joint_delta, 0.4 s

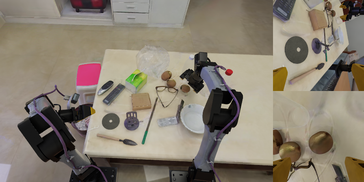R joints -4 122 103 -51 -2 42, 493 -258 91, 35 1 -94, -67 -70 -25, 80. L joints 44 97 62 -84 58 57, 246 271 142, 39 -80 -46, -17 -55 82, 92. Camera -88 39 827, 57 1 -82, 4 -100 1

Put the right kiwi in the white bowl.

R500501500500502500499 L506484512485515509501
